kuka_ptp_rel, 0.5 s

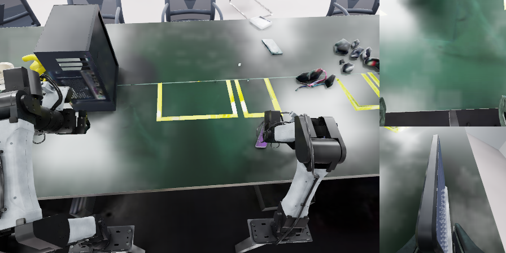R joints -5 114 51 2 75 33, 336 -501 72, 5 -97 -22, -89 -14 43, 23. L joints 13 77 98 -84 5 12, 274 357 306, 46 1 -89, 0 -100 -1, 98. Camera -109 17 837, 56 -3 -83, -5 -100 0

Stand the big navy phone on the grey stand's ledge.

R: PTP_REL {A1 4.13, A2 0.50, A3 5.66, A4 -22.20, A5 1.14, A6 17.44}
R: GRIP(46.2)
L: GRIP(98.2)
